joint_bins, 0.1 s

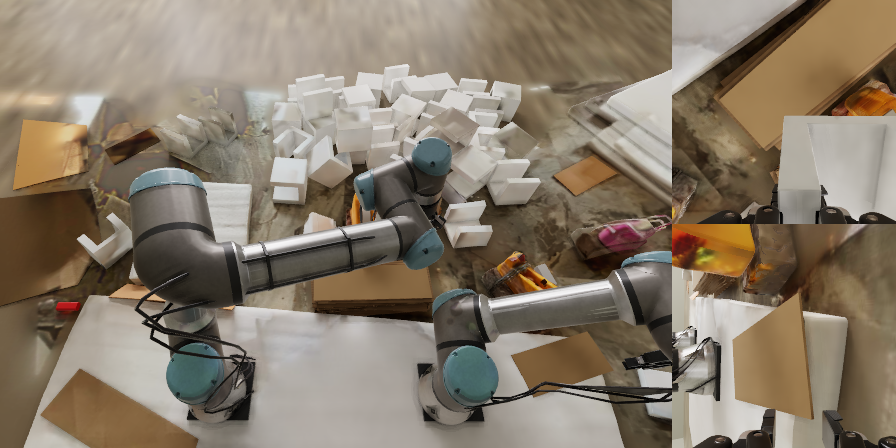R joints -3 -35 61 -54 -97 -273, 75 -824 91, -6 88 -47, 4 -46 -88, 36. L joints 20 -78 88 -110 -84 -31, 366 -218 333, 16 -12 -98, 61 79 0, 20. Camera -192 13 1129, 57 -2 -82, 0 -100 2

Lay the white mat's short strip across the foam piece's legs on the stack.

128 128 128 128 128 128 106 124 125 133 128 132 110 0
